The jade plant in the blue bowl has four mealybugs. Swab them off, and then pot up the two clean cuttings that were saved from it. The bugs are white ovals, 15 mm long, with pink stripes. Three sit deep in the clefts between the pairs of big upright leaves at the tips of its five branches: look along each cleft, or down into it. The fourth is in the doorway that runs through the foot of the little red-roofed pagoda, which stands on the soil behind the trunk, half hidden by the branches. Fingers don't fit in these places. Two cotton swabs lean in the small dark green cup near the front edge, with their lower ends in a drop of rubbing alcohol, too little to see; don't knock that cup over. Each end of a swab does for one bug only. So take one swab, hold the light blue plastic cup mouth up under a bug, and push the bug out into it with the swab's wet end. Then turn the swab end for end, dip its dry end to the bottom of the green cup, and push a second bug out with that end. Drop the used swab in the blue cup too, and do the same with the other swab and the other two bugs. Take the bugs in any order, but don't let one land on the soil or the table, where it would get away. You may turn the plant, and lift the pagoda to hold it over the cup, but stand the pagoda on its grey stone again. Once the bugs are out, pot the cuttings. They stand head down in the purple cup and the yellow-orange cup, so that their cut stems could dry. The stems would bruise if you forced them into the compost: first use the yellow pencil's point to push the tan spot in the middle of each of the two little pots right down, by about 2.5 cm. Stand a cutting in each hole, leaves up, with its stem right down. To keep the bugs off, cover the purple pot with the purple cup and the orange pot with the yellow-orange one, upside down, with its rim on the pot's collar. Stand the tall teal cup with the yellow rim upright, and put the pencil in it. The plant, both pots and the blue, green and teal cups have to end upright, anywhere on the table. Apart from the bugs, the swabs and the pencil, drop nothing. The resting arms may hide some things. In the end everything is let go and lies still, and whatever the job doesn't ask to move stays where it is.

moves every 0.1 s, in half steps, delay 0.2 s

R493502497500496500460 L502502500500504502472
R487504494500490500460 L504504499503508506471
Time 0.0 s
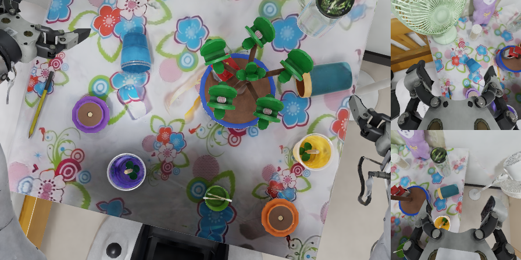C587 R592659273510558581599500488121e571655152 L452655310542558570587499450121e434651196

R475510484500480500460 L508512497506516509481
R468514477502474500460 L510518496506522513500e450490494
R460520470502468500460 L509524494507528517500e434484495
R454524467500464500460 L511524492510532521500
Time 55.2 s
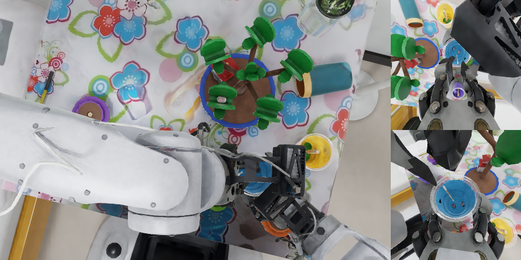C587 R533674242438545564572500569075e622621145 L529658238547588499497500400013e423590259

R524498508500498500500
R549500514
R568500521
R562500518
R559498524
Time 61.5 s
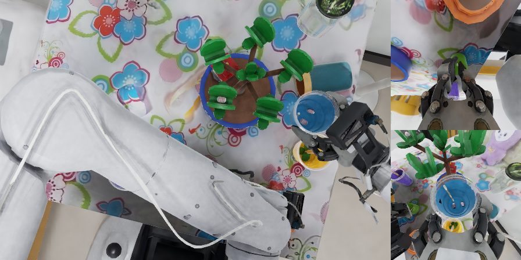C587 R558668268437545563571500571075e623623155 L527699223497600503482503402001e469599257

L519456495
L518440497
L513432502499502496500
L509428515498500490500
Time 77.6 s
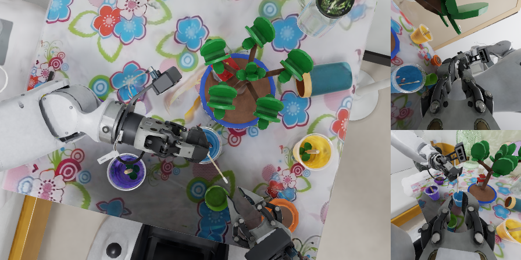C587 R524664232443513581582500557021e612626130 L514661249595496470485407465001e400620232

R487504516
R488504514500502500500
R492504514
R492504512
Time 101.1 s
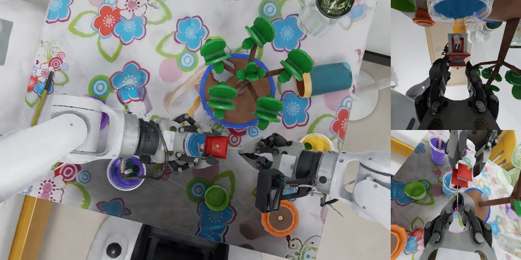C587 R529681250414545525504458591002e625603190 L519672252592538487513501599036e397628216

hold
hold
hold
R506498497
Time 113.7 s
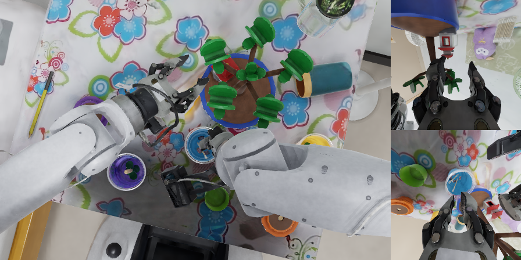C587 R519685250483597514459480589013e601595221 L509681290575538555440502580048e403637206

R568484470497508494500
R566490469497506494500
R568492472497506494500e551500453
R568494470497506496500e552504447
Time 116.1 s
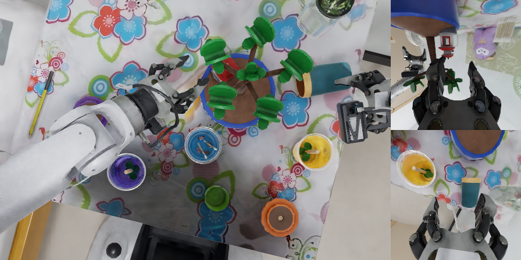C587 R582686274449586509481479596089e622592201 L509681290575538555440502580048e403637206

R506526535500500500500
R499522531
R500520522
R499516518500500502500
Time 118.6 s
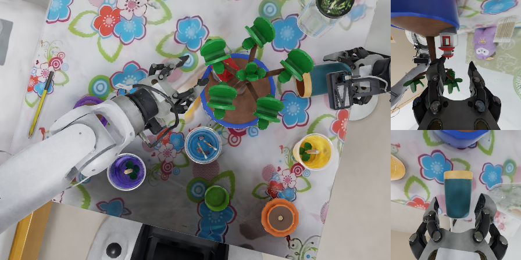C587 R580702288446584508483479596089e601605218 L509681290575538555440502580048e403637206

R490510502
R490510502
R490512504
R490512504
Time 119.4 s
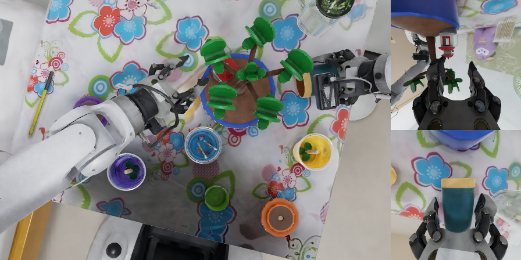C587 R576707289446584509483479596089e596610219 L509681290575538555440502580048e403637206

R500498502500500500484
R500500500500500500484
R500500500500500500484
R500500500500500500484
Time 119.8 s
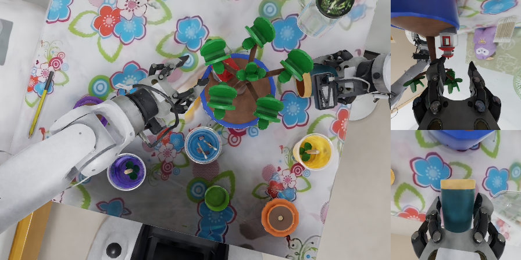C587 R576707289446583509483479596072e595611219 L509681290575538555440502580048e403637206

R500500500500500500492
R500500500500500500492
R500500500500500500492
hold
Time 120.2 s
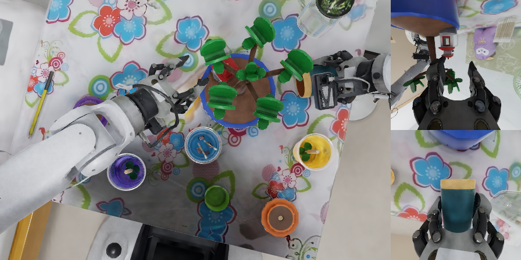C587 R576707289446583509483479596072e595611219 L509681290575538555440502580048e403637206

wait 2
R500490500 L501500496505502503540
R500482500 L501498494509502505540
R497462494499504504490 L503496483516506509529
R494446491499506506490 L504496477523510514510
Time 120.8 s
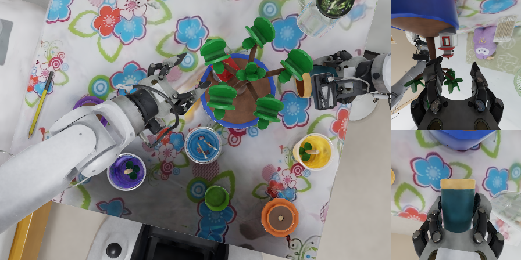C587 R576706289446584508482479596072e598608219 L509680290574538555441499580080e403637206

R484436476498508513490 L506496473525512516500
R476436466497512517490 L505494471525510516500
R480452467498512514490 L504496477520508511500
R478456465499512516490 L504496477518508509500
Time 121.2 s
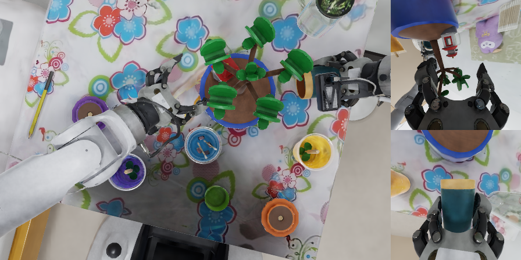C587 R572696285441580510489480597072e608601214 L510679285574536557447478582090e401635206

R471454458497516521490e547470455 L503496479520508511500
R468452453495516521490e547470452 L504496477520510513500
R471456448495514519490 L504496477520510513500
R467454451495516521490 L504496477522508512500
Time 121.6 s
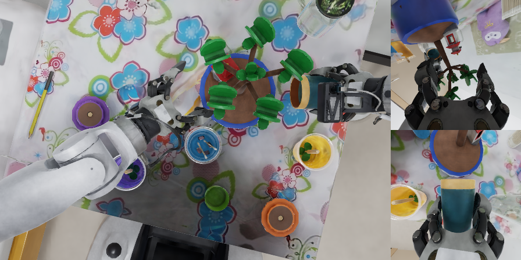C587 R566688277433573515502481598072e618595205 L510678281574534558454463581090e399634205

R468454453495518521490 L504498477520508513500
R465460451497516521490 L504500475518510513500
R462466446498516523490 L504496477520508513500
R462470446495516521490 L505496479520508513500e496500490
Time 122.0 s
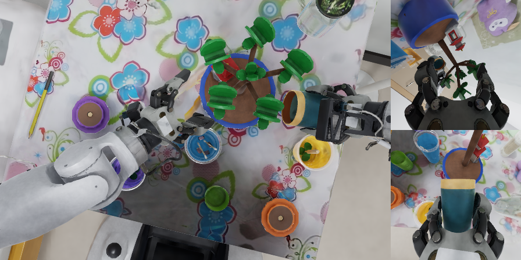C587 R559680267425563521516485598072e625593194 L511677277575532558463447576090e397633205

R460480442495514519490 L504496477520510513500
R455488441495514519490 L502498477520508511500
R453492437493514519490 L502496477520508511500
R471496458496508513490 L503500483512506508500
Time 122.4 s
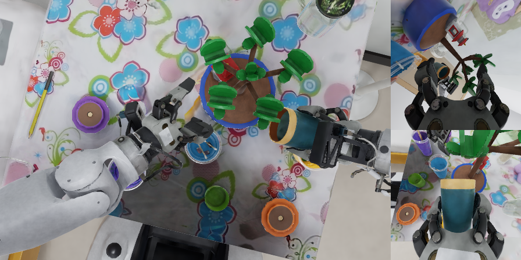C587 R551675257420553529528490596072e630593185 L512676273575529559472432568090e396632204

R467500463496510513490 L502498486514506508500
R455504461497514517490 L503496483518506511500
R442508443493512519490 L503498479520508513500
R441512449493514519490 L506496473525510516500
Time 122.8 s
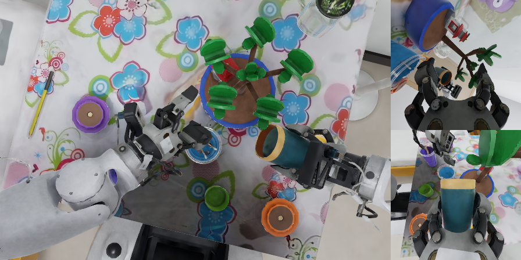C587 R545675251418546534535494593072e631595180 L512675271576528559479425562090e396631204

R440514455495514519490e494538491 L505496469530512519500
R454512465494508515490e495532495 L506492466531514517500
R470506479495504509490 L505494469531512517500
R487500494 L505494469532512519500
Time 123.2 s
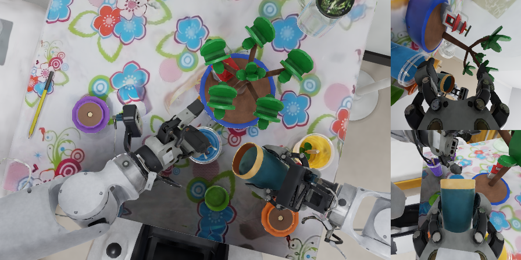C587 R533678241416537540545503589072e630601178 L513674264577525558495411545090e394630204

R493496497 L506494466530512519500
R498496500 L504496467530512519500
R498496502 L504496467532512519500
L504496467532514519500e494498489
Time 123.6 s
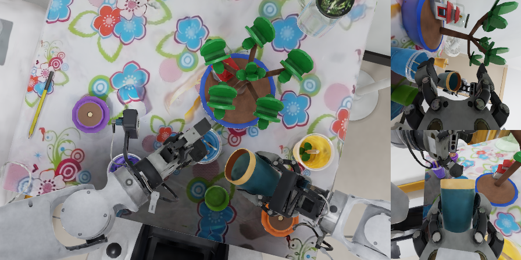C587 R532678240416536541546504589072e630602178 L514672258579522558511403523090e393629204

L504496467530514519500e494498489
L506496466530512519500
L508496466532512519500
L516500461532512519500
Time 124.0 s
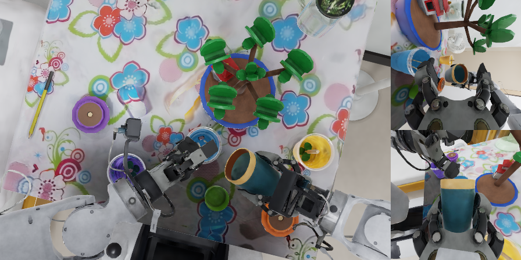C587 R532678240416536541546504589072e630602178 L515671252581520555525403498090e393628203

L520504460532512519500
L524502461527512516500
L521502468523510514500
L518502475520508513500
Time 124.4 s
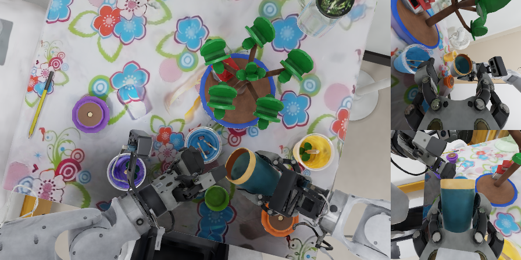C587 R532678240416536541546504589072e630602178 L519671244583519553537411475090e393629203

L515502479516506509500
L511502484513504506500
L510502486511504506500
L508504488509504507500
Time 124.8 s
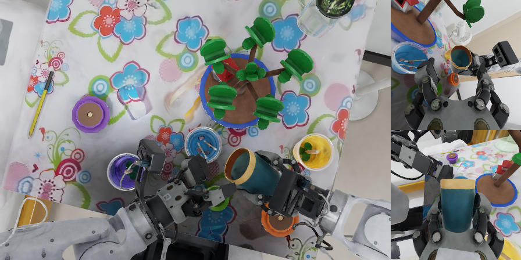C587 R532678240416536541546504589072e630602178 L522671239584519551541417462090e395631203

L509502490509504505500
L508502488509504505500
L508504488509504507500
L505504493505502505500
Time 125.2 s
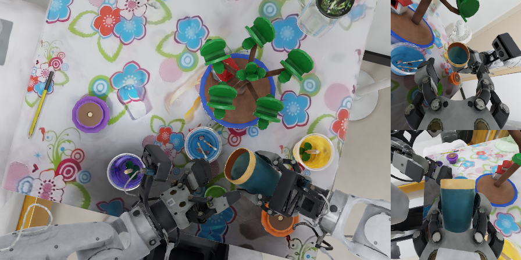C587 R532678240416536541546504589072e630602178 L523671237584518550543421456090e396631203

L502504498
hold
hold
L506502501500500498500
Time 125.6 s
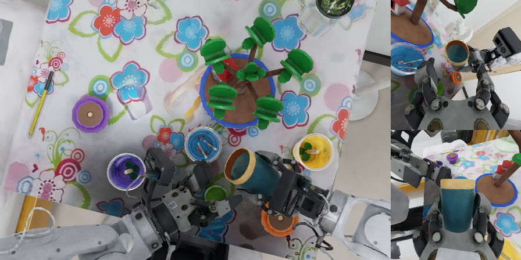C587 R532678240416536541546504589072e630602178 L524671236584519550545423454090e396632203

L511504504497500494500
L520506511497500492500
L525508518497498492500
L530506519499498494500
L525506518
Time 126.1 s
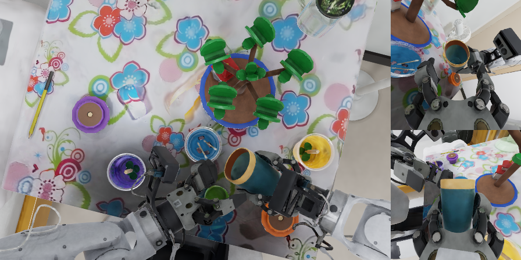C587 R532678240416536541546504589072e630602178 L527672238585516550541420456090e399634203

L521506515500500498500
L512504510
L511504506
L512504508
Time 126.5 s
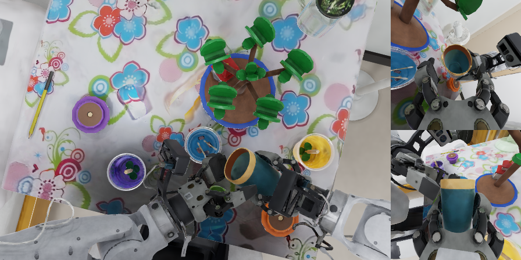C587 R532678240416536541546504589072e630602178 L531673240585514550539419456090e403637204

L514504510
L512504510
L510504509
L508504509
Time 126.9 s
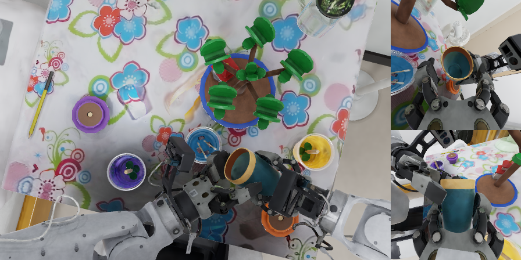C587 R532678240416536541546504589072e630602178 L534673241585514550539419456090e405639204

L505502505500500500492
L503502504500500500492
L500502502500500502484
L500502502500500502484
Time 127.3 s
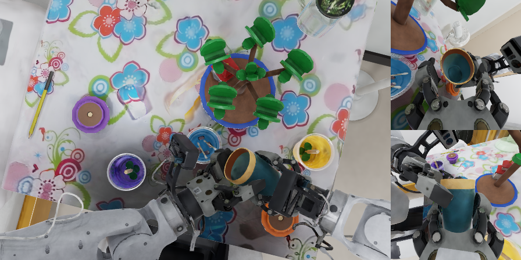C587 R532678240416536541546504589072e630602178 L535674242585514550539419456083e406639204

L500500502500500500484
L500500500500500500484
L500500500500500500484
L500500500500500500484
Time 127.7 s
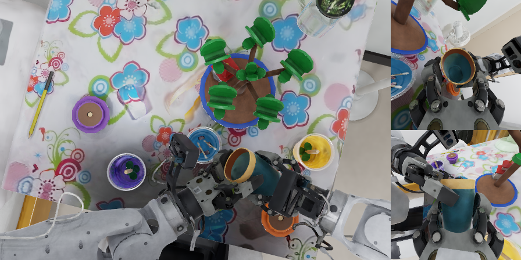C587 R532678240416536541546504589072e630602178 L535674242585515550540419457065e406639204

L500500500500500500492
L500500500500500500492
L502500500500500500492
L502500500
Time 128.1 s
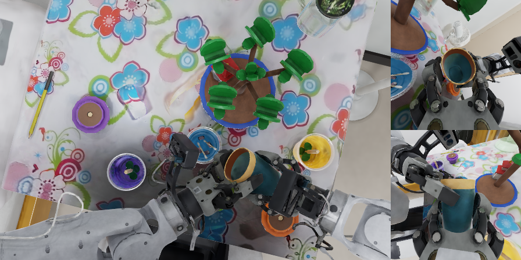C587 R532678240416536541546504589072e630602178 L535674242585515550540419457064e406639204

L500498500
L500498500
R500500498500500500514
R500500498500500500514
R500502500500500500511
hold
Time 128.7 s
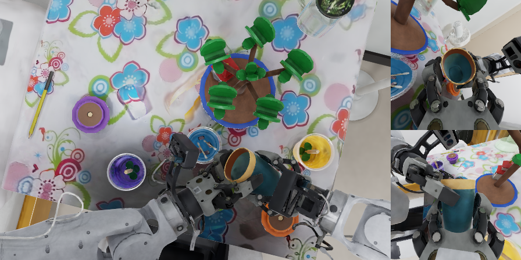C587 R531678240416536541545504589083e630602178 L535674242585515550540419457064e406639204

hold
R504502499
R504502499
R510500496
R517496493
R534486486
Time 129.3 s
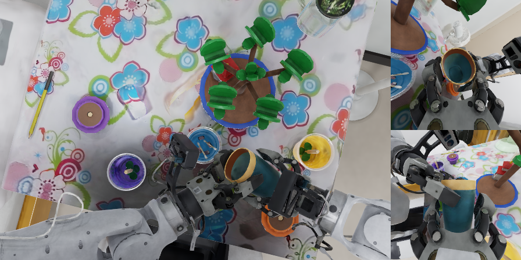C587 R531678240416536541545504589084e630602177 L535674242585515550540419457064e406639204

R547480480
R558472484495506497500
R559466488493508495500
R546466496493510495500 L498500502
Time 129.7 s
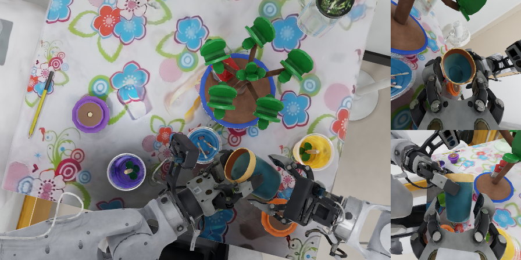C587 R539674236416537540545506589084e632598169 L535674242585515550540419457064e406639204

R535474502493510495500 L496500503
R516484501498506498500 L479492510501500506490
R509492503 L462484517502502512490
L448480529503502518490
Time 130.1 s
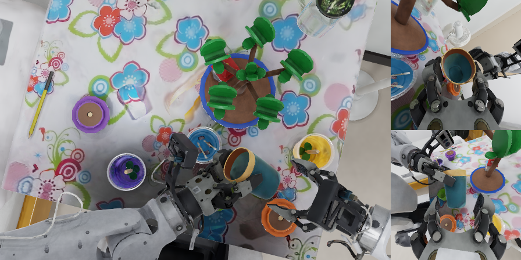C587 R545669236419541543550508586084e633594160 L533674243585516550541420456064e403637205

L442480538501502520490
L446478540503502518490
L449482543501504520490
L449486547500504522490
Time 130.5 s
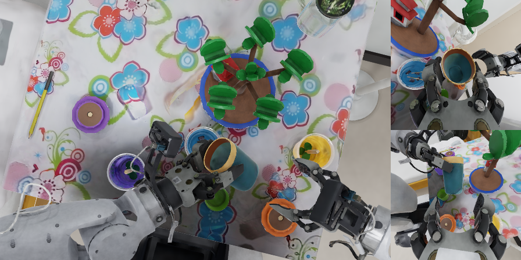C587 R546669236419541543550508586084e633594160 L522671249583527549551427455064e395629209

L447484556502504522490e466450516
L468488536502502512490e481470505
L466490538500500512490
L456494542497504519490
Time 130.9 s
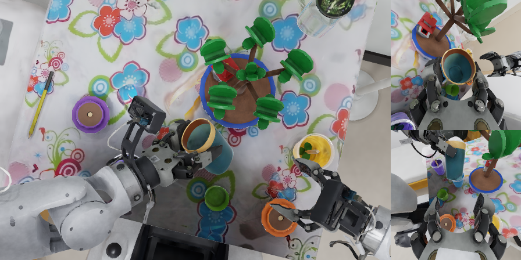C587 R546669236420541543550508586084e633594159 L514669256580538546559434454064e389620212

L445488560500504522490
L466488540502502514490
L469492542504502513490
L461498547501504520490
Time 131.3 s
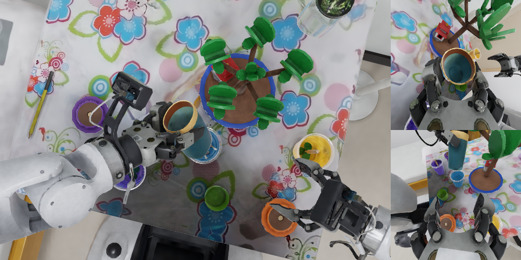C587 R546669236420541543550508586084e633594159 L505668265575550544566441454064e385612216

L452496561504502522490
L460504566512500520490
L465516569517500519490
L477516555515502514490
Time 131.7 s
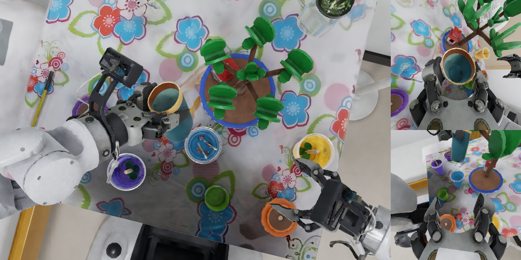C587 R546669236420541543550508586084e633594159 L497668274568559544573452450064e384608218

L484524551518502513490
L490532559525502514490
L492530548520500511490e517532503
L492528550522502510490e518532501
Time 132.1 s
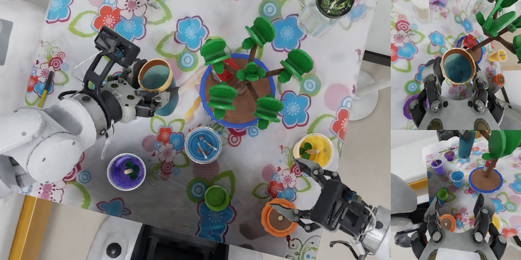C587 R546669236420541543550508586084e633594159 L494673286562559551576468443064e386610220

L491534556526502512490
L488532549520500511490
L493530542518502511490
L494528546520502511490
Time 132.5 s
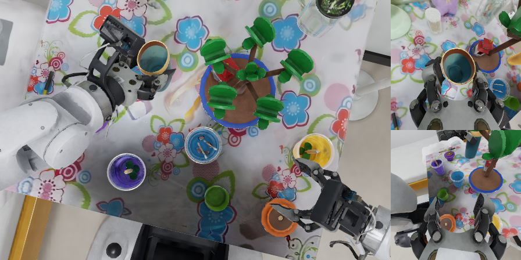C587 R546669236420541543550508586084e633594159 L492680295558555559577484439064e390616221

L493528542518500509490
L495528531513500506490
L498524523509500505490
L497522517507500503490
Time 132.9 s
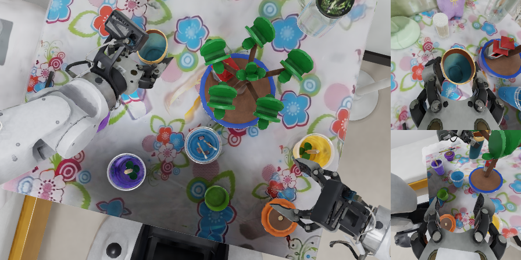C587 R546669236420541543550508586084e633594159 L491685303556551566578496437064e393619223

L500514512506502501490
L499514508
L499514504
L501514504
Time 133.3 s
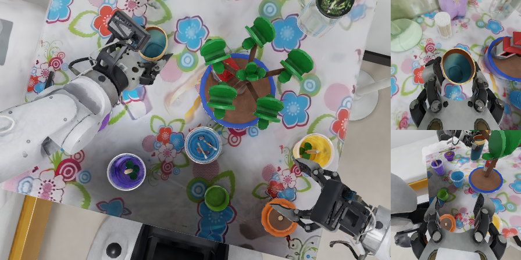C587 R546669236420541543550508586084e633594159 L490689305555550567577500436064e395621224

L500512502
L500510500
L500510500
L500508500500500500522
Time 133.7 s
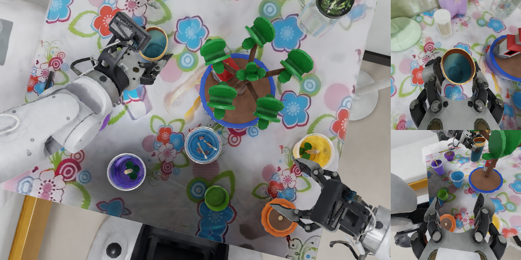C587 R546669236420541543550508586084e633594159 L490691305555550567577500436064e396622224

L500504500500500500522
L500502502500500500516
hold
hold
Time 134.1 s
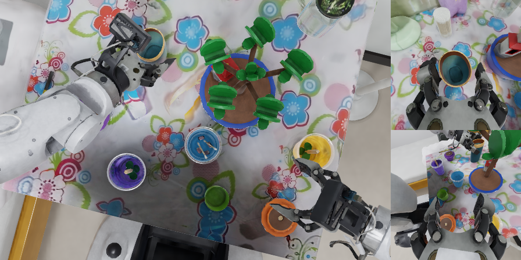C587 R546669236420541543550508586084e633594159 L490692305555550567577500436084e397623224

hold
hold
hold
hold
hold
